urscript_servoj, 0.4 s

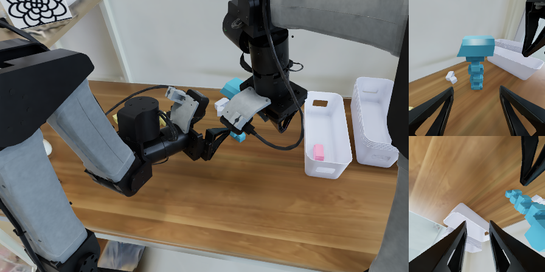R joints 32 104 90 -76 11 -102, 304 -75 149, 11 -16 -98, 72 69 -3, 40. L joints -18 98 17 67 22 6, 339 53 104, 73 -64 -23, -66 -75 0, 80. Camera -109 -23 539, 68 15 -72, 14 -99 -7
servoj([0.5651, 1.8169, 1.5768, -1.3190, 0.1932, -1.7767]) # right
rq_move(152) # right
servoj([-0.3142, 1.7181, 0.2966, 1.1722, 0.3891, 0.0974]) # left
rq_move(48) # left

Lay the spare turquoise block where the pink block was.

rq_move(150) # right
servoj([-0.3018, 1.6954, 0.2949, 1.1740, 0.4162, 0.1019]) # left
rq_move(46) # left
